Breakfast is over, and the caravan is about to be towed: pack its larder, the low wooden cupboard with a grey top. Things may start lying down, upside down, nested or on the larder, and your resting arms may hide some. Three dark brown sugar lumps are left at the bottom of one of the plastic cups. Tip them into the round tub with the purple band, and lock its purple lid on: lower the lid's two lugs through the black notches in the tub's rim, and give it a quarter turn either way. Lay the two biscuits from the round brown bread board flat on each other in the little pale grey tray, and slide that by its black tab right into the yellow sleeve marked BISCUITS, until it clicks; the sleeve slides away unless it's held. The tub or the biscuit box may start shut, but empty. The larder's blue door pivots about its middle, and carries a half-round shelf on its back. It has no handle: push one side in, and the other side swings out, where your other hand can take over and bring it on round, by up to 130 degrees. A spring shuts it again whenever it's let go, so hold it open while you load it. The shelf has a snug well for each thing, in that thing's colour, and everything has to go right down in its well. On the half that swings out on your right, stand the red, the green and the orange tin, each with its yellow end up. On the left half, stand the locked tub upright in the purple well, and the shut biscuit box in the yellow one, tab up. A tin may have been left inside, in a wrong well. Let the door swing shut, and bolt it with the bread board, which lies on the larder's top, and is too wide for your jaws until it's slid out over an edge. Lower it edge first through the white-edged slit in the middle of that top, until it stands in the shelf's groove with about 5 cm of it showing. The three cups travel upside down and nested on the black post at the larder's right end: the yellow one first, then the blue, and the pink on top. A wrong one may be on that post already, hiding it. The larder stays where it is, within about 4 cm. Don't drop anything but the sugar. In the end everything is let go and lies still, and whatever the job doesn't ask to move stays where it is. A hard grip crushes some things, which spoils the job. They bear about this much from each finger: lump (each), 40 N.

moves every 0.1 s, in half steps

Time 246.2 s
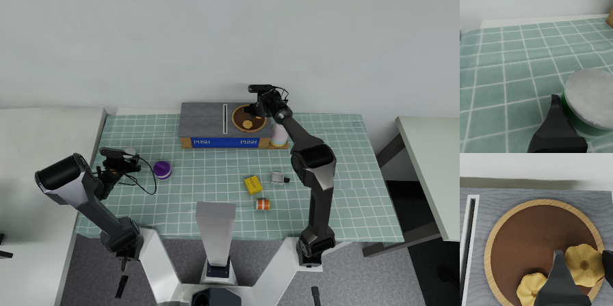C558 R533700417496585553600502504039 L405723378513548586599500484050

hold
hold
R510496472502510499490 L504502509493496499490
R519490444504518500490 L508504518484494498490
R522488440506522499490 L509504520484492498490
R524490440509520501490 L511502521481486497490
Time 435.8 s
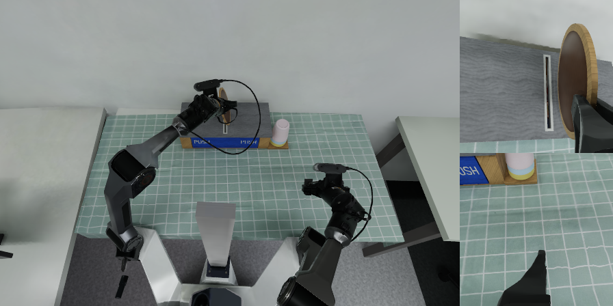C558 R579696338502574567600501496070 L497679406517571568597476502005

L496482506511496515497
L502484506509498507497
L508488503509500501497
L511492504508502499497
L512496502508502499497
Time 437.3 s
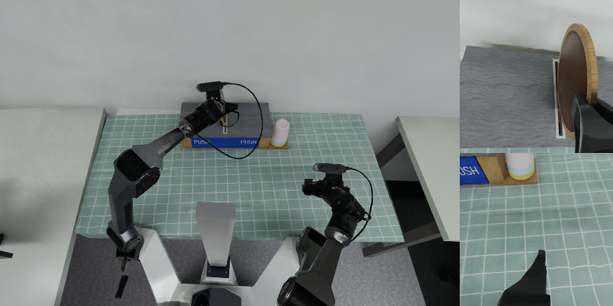C558 R579696338502574567600501496070 L496681407509569571599484502005

L502492499
L500492500
L498494501
L500494500
L498494501
L498494501
L500494500
L498496501
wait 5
L499504498
L499508498
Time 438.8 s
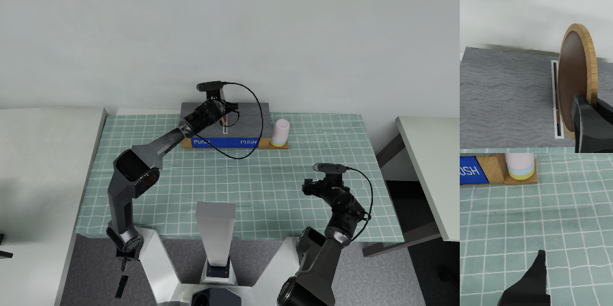C558 R579696338502574567600501496070 L497680407510569572599484502005

L498514496
L497518497
L497516497
L497510499
L497508499
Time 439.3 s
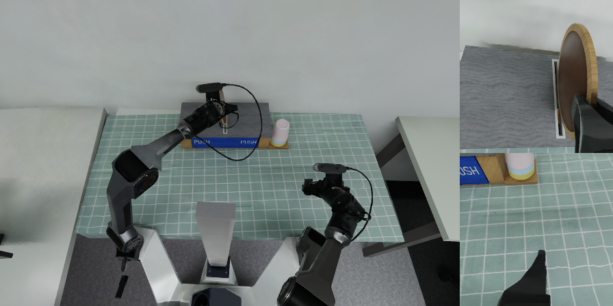C558 R579696338502574567600501496070 L496681407510568572599484502005

L497508499
L499508498
L499508498
L499508498
L498508501
L498506501
L500506500
L500506500
L500506500
L500506500
L500506500
L498504501
L498504501
L500504500
L500504500
L500504500
hold
L499504498
L493504499
L487506499
L496508500500500504497
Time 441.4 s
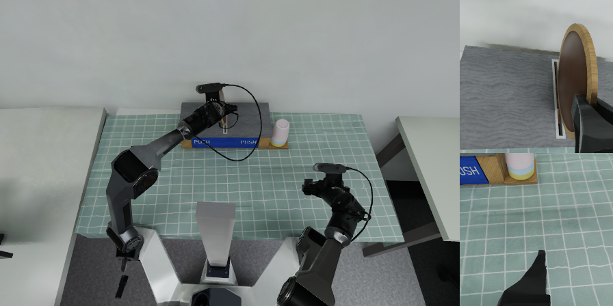C558 R579696338502574567600501496070 L496681407511568573599483501005

L504510498498498510497
L508512499497498514497
L510514498499498518497
L514508496499498518497
L511494500502498514497
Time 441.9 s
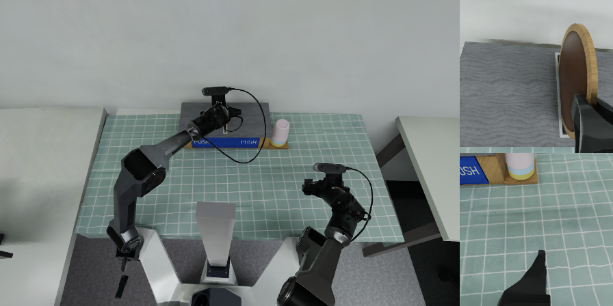C558 R579696338502574567600501496070 L498686407503571571600492503005

L507486501502498510497
L507486501504500509497
L509486501505500511497
L509486501505500511497
L504484500503500507497
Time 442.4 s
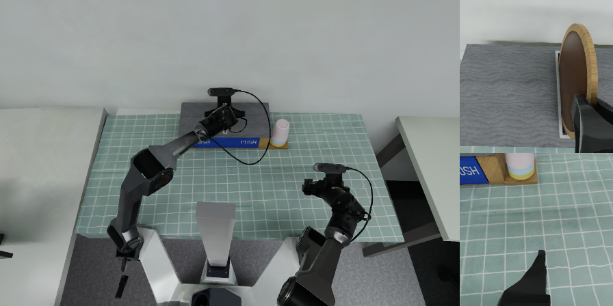C558 R579696338502574567600501496070 L500688407498571571600499503005

L500480500
L498478501
L498478501
L498480501
L500482500
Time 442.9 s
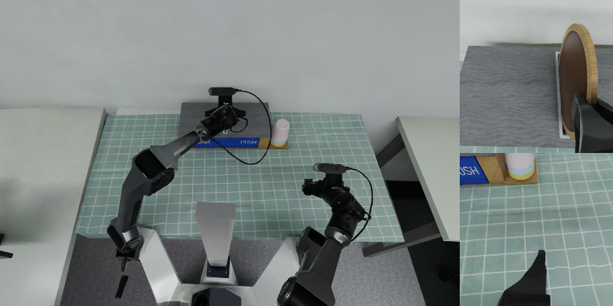C558 R579696338502574567600501496070 L500687407497571571600501503005

L499486498
L499488498
L497492499
L497494499
L500496500
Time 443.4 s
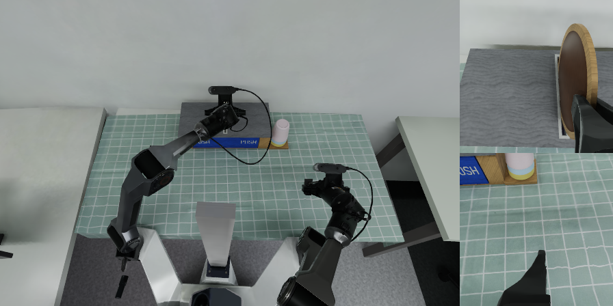C558 R579696338502574567600501496070 L500686407497570572600501503005

hold
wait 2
L500520500
L501538502
L503552501
L503556503
